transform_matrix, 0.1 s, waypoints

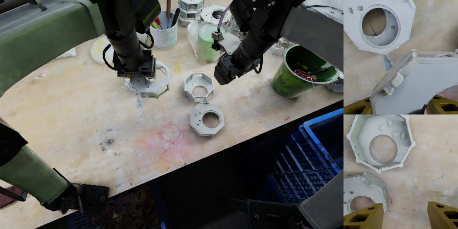R 385 -129 142, 16 14 -98, 62 -78 -1, 45. L 353 140 162, 18 3 -98, 6 -100 -2, 46. Camera 56 2 554, 40 7 -91, 9 -99 -3
right matrix: 0.767 0.620 0.163 0.385 0.605 -0.784 0.137 -0.129 0.213 -0.006 -0.977 0.142; gripper: 0.045
left matrix: 0.982 0.062 0.179 0.353 0.058 -0.998 0.028 0.140 0.180 -0.017 -0.983 0.162; gripper: 0.046

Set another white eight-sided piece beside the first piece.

right matrix: 0.736 0.637 0.228 0.391 0.612 -0.771 0.176 -0.124 0.288 0.010 -0.958 0.158
left matrix: 0.945 -0.269 0.185 0.335 -0.265 -0.963 -0.049 0.102 0.191 -0.002 -0.982 0.135; gripper: 0.002
